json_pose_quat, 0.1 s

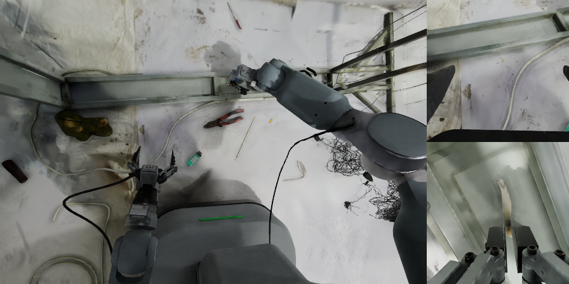R 568 -119 20, 16 11 -98, 95 -30 12, 8. L 300 217 225, 80 -11 -59, -14 -99 0, 101. Camera 338 141 859, -3 -18 -98, -1 -98 18
{"right": {"position": [0.568, -0.119, 0.020], "rotation": [0.005, 0.801, 0.592, 0.095], "gripper": 0.008}, "left": {"position": [0.300, 0.217, 0.225], "rotation": [0.030, 0.888, -0.064, 0.454], "gripper": 0.101}}

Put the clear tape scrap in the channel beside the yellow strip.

{"right": {"position": [0.568, -0.121, 0.018], "rotation": [0.008, 0.801, 0.592, 0.093], "gripper": 0.022}}
